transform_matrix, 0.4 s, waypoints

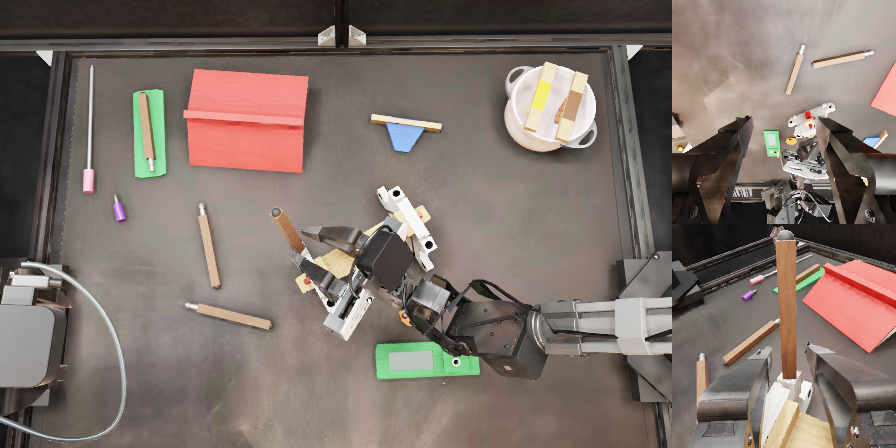R 104 47 104, 48 85 -20, 85 -51 -13, 25. L -2 251 261, 0 -30 -95, 100 0 0, 49. Camera 4 -1 705, 20 1 -98, -1 -100 -1
right matrix: 0.216 0.851 0.479 0.104 0.108 -0.509 0.854 0.047 0.970 -0.132 -0.202 0.104; gripper: 0.025
left matrix: -0.004 1.000 -0.003 -0.002 0.954 0.003 -0.298 0.251 -0.298 -0.004 -0.954 0.261; gripper: 0.049

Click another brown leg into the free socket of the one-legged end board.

right matrix: 0.217 0.855 0.472 0.087 0.108 -0.501 0.858 0.022 0.970 -0.135 -0.201 0.116; gripper: 0.026
left gripper: 0.050
